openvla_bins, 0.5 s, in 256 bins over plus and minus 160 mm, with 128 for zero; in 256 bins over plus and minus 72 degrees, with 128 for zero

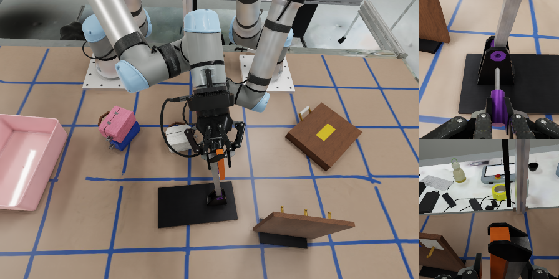R 23 56 541, 13 98 17, -99 13 2, 44. L 23 92 802, 4 98 18, -99 6 -10, 16. Camera 838, 6 -50 -86

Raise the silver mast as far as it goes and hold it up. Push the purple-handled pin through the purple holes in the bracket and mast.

128 128 128 128 128 128 126 129 138 122 127 127 126 0
